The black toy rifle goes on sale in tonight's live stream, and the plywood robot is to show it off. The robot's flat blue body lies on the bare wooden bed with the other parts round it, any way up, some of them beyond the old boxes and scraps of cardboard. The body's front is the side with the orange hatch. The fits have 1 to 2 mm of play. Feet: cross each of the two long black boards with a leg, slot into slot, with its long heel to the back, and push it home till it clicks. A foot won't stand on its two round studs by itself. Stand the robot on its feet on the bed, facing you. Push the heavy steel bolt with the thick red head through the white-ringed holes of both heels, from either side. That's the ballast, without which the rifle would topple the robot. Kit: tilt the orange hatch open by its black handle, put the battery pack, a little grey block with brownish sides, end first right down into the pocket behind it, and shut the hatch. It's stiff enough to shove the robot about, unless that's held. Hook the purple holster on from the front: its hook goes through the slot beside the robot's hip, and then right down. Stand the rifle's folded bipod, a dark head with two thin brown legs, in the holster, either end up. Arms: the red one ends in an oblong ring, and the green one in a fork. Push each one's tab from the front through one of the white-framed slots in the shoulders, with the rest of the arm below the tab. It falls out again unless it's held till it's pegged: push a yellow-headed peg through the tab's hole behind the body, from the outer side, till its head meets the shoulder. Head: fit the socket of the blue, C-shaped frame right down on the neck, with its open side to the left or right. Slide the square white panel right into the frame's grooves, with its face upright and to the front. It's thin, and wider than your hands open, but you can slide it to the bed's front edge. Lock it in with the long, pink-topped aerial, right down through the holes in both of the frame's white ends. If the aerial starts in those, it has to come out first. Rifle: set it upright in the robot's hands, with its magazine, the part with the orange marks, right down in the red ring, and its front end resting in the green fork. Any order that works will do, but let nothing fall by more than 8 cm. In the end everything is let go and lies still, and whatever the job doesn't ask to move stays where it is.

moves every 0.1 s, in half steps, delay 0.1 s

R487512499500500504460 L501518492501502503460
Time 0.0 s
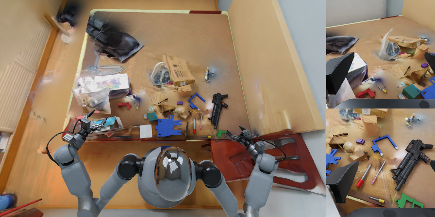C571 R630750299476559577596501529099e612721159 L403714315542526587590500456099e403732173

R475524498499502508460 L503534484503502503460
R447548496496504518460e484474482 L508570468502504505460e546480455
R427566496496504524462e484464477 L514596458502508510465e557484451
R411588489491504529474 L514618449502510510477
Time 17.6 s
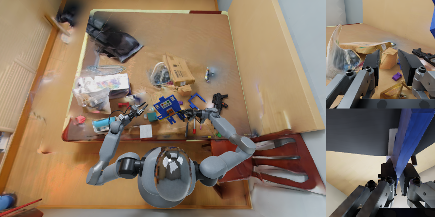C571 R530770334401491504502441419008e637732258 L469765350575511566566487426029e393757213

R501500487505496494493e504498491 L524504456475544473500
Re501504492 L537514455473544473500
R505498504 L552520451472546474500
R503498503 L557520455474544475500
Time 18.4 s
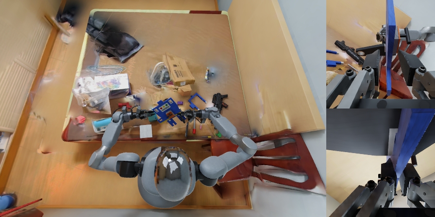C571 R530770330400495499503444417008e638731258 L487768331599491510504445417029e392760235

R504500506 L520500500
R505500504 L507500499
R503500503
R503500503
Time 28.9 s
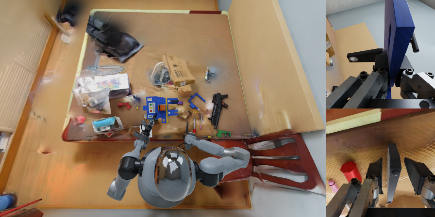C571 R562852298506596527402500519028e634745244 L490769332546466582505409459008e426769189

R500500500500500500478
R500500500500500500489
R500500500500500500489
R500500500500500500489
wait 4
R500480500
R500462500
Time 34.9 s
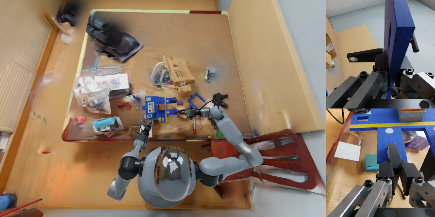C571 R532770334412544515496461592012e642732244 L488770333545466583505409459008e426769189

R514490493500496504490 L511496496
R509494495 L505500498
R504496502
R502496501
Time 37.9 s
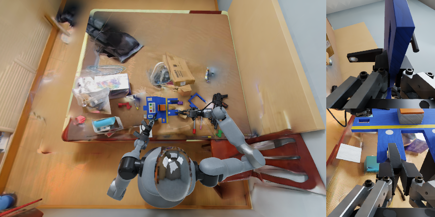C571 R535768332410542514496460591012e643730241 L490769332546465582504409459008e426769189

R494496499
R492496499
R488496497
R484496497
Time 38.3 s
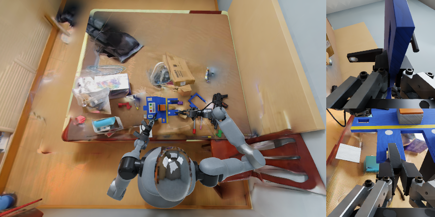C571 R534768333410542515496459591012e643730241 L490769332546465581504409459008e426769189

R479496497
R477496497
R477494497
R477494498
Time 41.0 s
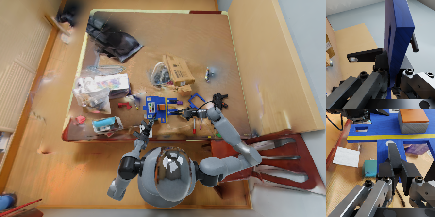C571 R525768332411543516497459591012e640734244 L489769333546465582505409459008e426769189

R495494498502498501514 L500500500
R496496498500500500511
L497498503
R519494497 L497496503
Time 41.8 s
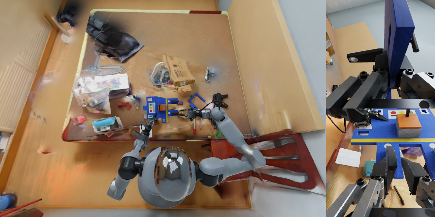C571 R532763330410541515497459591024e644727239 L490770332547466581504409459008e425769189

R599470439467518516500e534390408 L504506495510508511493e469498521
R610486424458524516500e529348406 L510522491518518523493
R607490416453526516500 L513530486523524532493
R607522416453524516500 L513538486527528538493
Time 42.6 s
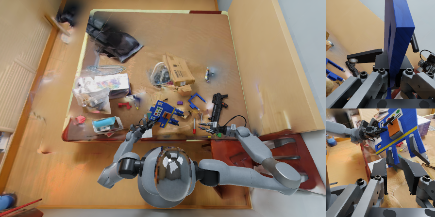C571 R572764303407526524529516594024e648681221 L497780325583473548519432429008e406768209

R582608438464520512500 L517538486530532540493
R571592448469516510500 L516536488530530540493
R562580453474514508500 L516536488530530540493e478492560
R546556470482510505500 L517534486530532540493e482494560
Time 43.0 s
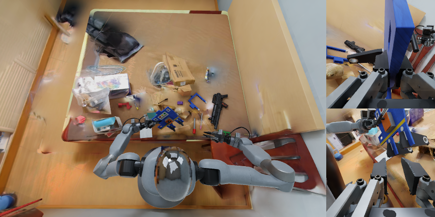C571 R586782291408523530537540584024e649687223 L502790320597494522517456412008e398765223

R532542477488506503500 L516530488530532540493
R517518490495504502500 L519530487531532538493
R507508494 L523528484531534538493
R503502497 L523528484529532537493
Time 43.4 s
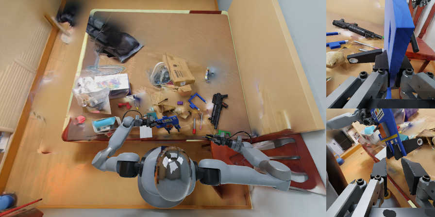C571 R591789288408523533540547579024e650692223 L505799316598522499503480402008e395763235

L522524486530530535493
L519526487525526528493
L517526490519522522493
L512528499510512511493
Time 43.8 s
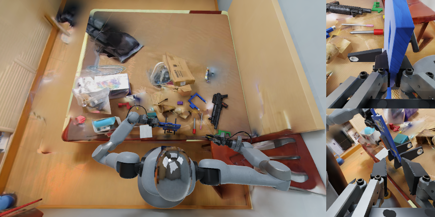C571 R591789288408523533540547579024e650692223 L508807312587547486485498401008e394762246

L508524501
L500516504
L500504504
L502498505
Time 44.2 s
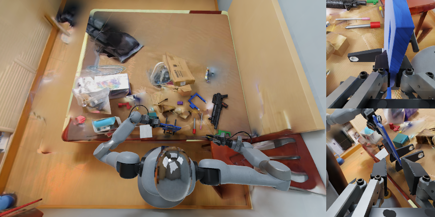C571 R591789288408523532540547579024e650692223 L509812312585551483481500402008e396763248

L502498505
L502498505
L502496505
L503496503
L503496503
L503496503
L501496503
L501496503
L501498503
L501496503
L501498503
hold
L501498503
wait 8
L501508498
L501518498
L500526496
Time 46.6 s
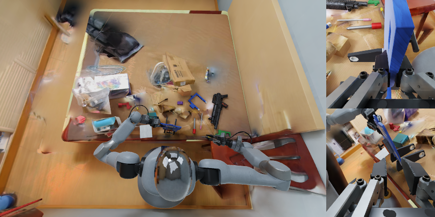C571 R591789288408523532540547579024e650692223 L510812312585550484482500402008e396763248

L500528496
L500526496
L499524497
L499516497
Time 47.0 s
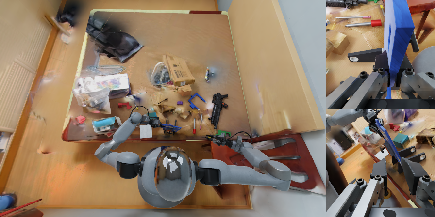C571 R591789288408523532540547579024e650692223 L510816312585550484482500402008e397764248

L499508497
L497508497
L497508497
L497508497
L497508497
L497508497
L499508497
R497506501504494495527 L499508497
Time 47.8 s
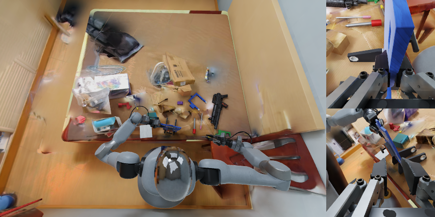C571 R591789288408523532540547579024e650692223 L510817312586549484482501402008e397764248

R497512503509488489527 L499508497
R496522514518480480518 L499506497
R495532517526472472505 L499508497
R492536523532466468500 L499508497
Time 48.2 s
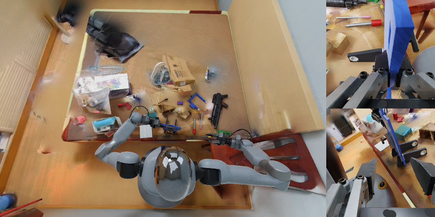C571 R591794287408532523534536587050e650694222 L510817312586549484482501402008e397764248

R492538523533464466500 L499506497
R490536526533464466500 L499508497
R487534525533462466500 L499508497
R485534524534462467500 L499506497
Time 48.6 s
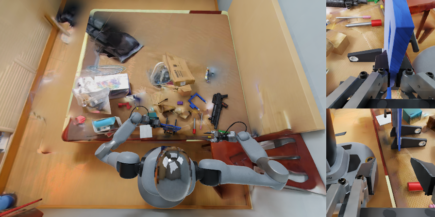C571 R591804289415552507514509599051e650698222 L510817312586549484482501402008e397764248

R483534523534462467500 L499508497
R483536519533462466500 L499508497
R482534520533462466500 L499506497
R480536520532462468500 L499508497
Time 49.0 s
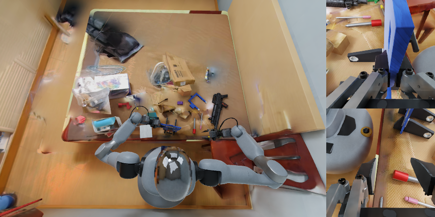C571 R590813293432573500485486598051e650702223 L510817312586549484482501402008e397764248

R478536521532460468500 L499508497
R478536519533460466500 L499506497
R478534519532462468500 L499506497
R477534516532462468500 L499508497
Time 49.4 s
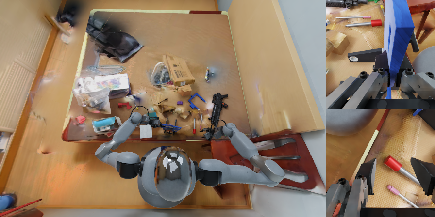C571 R589823296454589502452473584051e649707223 L510817312586549484482501402008e397764248

R477536516532460468500 L499508497
R475538511530460467500e492550494 L499506497
R474540508530462467500e488558492 L499506497
R474538510529462469500 L499508497
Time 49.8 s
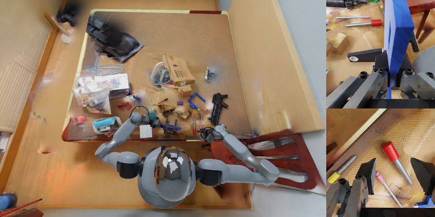C571 R589831300477596513424474559051e648715224 L510817312586549484482501402008e397764248

R477538512529462469500 L499508497
R477542507529462469500 L499506497
R477544503527462468500 L499506497
R478538501523468473500 L499508497
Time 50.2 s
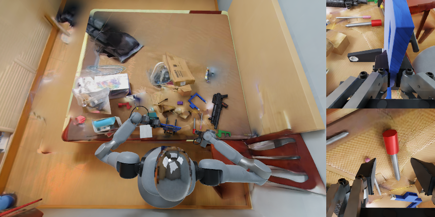C571 R587839304496595532405486530051e645725223 L510817312586549484482501402008e397764248

R480532500519474478500 L499508497
R489524500514482484500 L499506497
R492518499509490491500 L499506497
R496508500504496495500 L499508497
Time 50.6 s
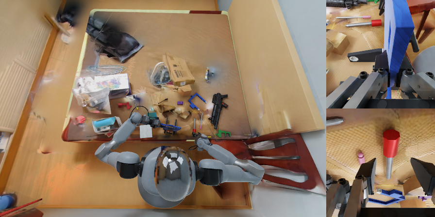C571 R584845305504590544401499512051e643733222 L510817312586549484482501402008e397764248

R496504498 L499508497
L499506497
L499506497
L499508497
L499508497
L499506497
L499506497
R499514508 L499508497
R499526517 L499508497
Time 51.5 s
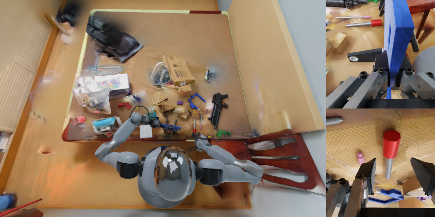C571 R584846305505589545401500511051e642734222 L510817312586549484482501402008e397764248

R501538522499502502500 L497506497
R503544528 L497508497
R506544525 L499508497
R505538522 L499506497
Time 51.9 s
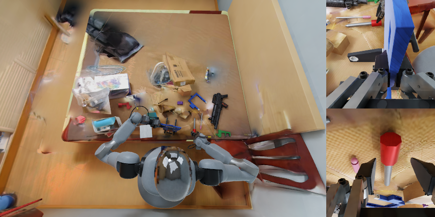C571 R584854309504589545401498511051e639740223 L510817312586549484482501402008e397764248

R505532518 L497508497
R503528517 L499508497
R504516511 L499508497
R502504505 L497508497
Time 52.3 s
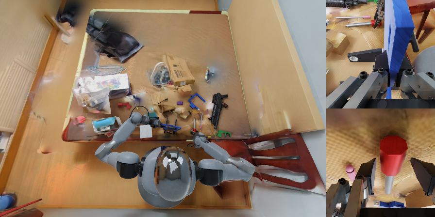C571 R584860312504589545401499512051e636745224 L510817312586549484482501402008e397764248

L499506497
L499508497
L497508497
L499506497
L499508497
L497508497
L499506497
R500498500500500500460 L499508497
R500500500500500500460 L497508497
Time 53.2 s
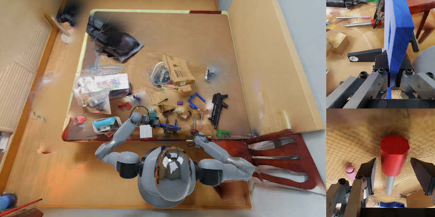C571 R584860312504589545401499512046e636745225 L510817312586549484482501402008e397764248

R500500500500500500460 L497506497
R500500500500500500471 L499508497
R500500500500500500471 L499508497
R500500500500500500471 L497506497
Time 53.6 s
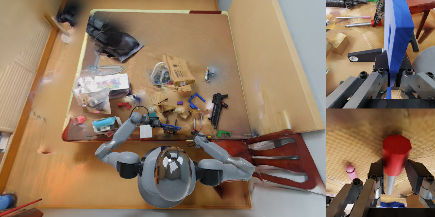C571 R585860312504589545401499512030e636745225 L510817312586549484482501402008e397764248

L499506497
L499508497
L497508497
L499506497
L499508497
L497508497
L499506497
L499508497
R500482500 L497508497
R500464500 L497506497
R488444508503490493490 L499508497
R476430515507480485490 L499508497
R452444520508466477490 L497506497
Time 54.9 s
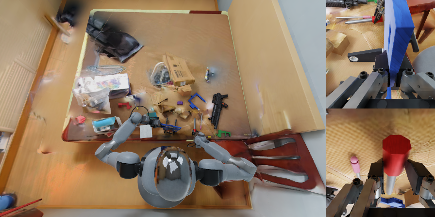C571 R584854311507589544400504507030e637743225 L510817312586549484482501402008e397764248

R442464522508456468490 L499506497
R437474518506452468490 L499508497
R442474518507450470490 L497508497
R458472516507448475490 L497506497
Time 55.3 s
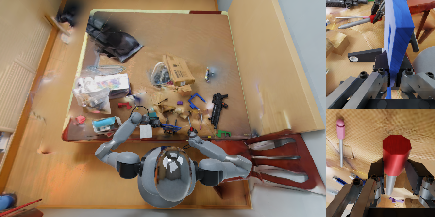C571 R574847315511585551407527476030e635747230 L510817312586549484482501402008e397764248

R464472512505446478490 L499508497
R484476512506444481490 L499508497
R493480516506442487490e538428539 L497506497
R512492523507442490490e539418535 L499506497
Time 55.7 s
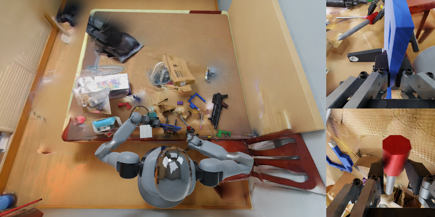C571 R567843316501582557429541443030e638741236 L510817312586549484482501402008e397764248

R519498535508442492490 L499508497
R533512539509442495490 L497508497
R540516544510442498490 L499506497
R545522542508450497490 L499508497
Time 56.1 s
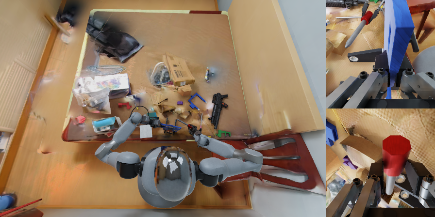C571 R569844322477579557462546420030e644727241 L510817312586549484482501402008e397764248

R542524543508456497490 L497508497
R527534532506470496490 L497506497
R520546520504482495490e482494571 L499508497
R506544507503492499490 L499508497
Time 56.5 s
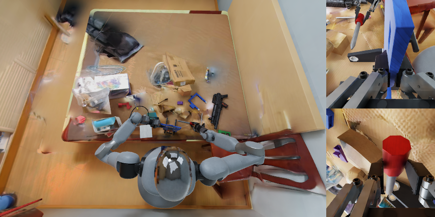C571 R574850328463577552485550415030e644720252 L510817312586549484482501402008e397764248

R501536507 L497506497
R501516507 L499506497
R498504504e495496515 L499508497
R498496505e497492512 L497508497
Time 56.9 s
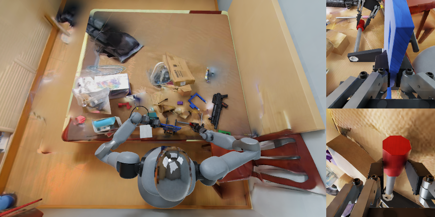C571 R575857328463577551487550415030e641722258 L510817312586549484482501402008e397764248

R497494507 L497506497
R497492507 L499508497
R497494507 L499508497
R497494507 L497506497
R497492507 L497506497
R497492507 L499508497
R497494507 L499508497
R497494507 L497506497
R497494507 L497506497
R497494507 L499508497
R497494507 L499508497
R498494505 L497506497
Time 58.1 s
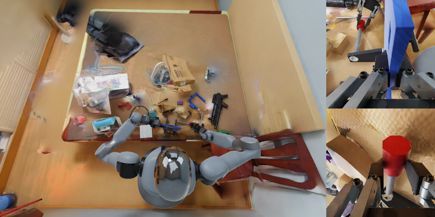C571 R575857328462577551487551415030e641722259 L510817312586549484482501402008e397764248

R498496505 L497506497
R498496504 L499508497
R499496502 L499508497
R499498502 L497508497
L497506497
L499508497
L499508497
L497506497
R497498501 L497506497
R496498500 L499508497
R496498500 L499508497
R496500500e491484531 L497506497
R496500500e488482541 L497508497
